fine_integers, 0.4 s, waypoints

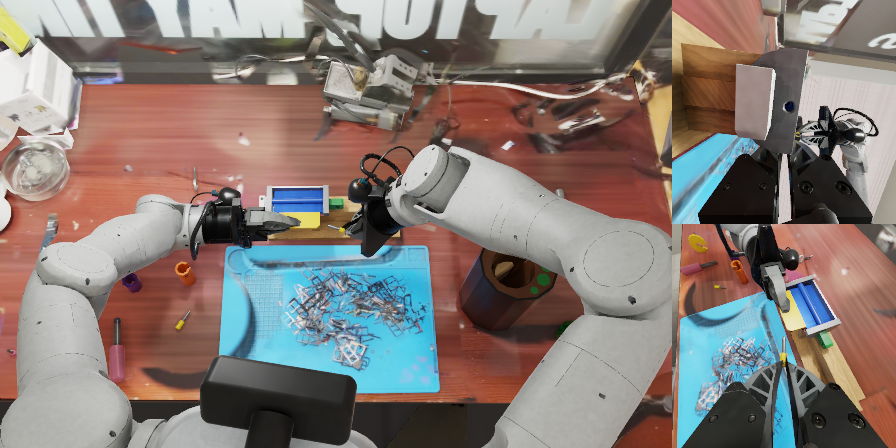R 441 -4 126, 1 53 -85, 99 -15 -8, 8. L 455 97 87, 20 -98 0, 13 2 99, 4. Camera 0 -62 1121, 41 7 -91, 17 -98 0
44128,-422,12639,-20468,-17231,-5015,803,45541,9654,8679,15510,2593,530,377

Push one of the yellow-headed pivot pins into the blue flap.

44823,-1222,13250,-20510,-17252,-5100,0,45564,9655,8702,15513,2598,521,0
